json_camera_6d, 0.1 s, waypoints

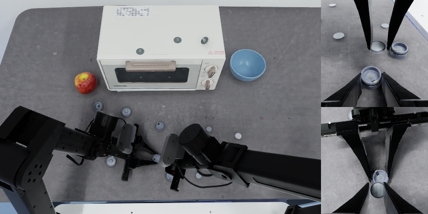R 11 148 740, -62 17 77, 30 -85 43, 18. L -20 154 780, 90 30 30, -16 89 -43, 26. Camera 779, -1 -44 -90
{"right": {"position": [0.011, 0.148, 0.740], "rotation": [-0.724, -0.494, -0.481, 0.298, -0.853, 0.428], "gripper": 0.018}, "left": {"position": [-0.020, 0.154, 0.780], "rotation": [0.397, -0.347, -0.850, -0.156, 0.887, -0.435], "gripper": 0.026}}

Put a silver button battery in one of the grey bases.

{"right": {"position": [0.001, 0.147, 0.750], "rotation": [-0.718, -0.505, -0.479, 0.324, -0.851, 0.412], "gripper": 0.014}, "left": {"position": [-0.022, 0.155, 0.782], "rotation": [0.418, -0.340, -0.842, -0.154, 0.887, -0.435], "gripper": 0.021}}
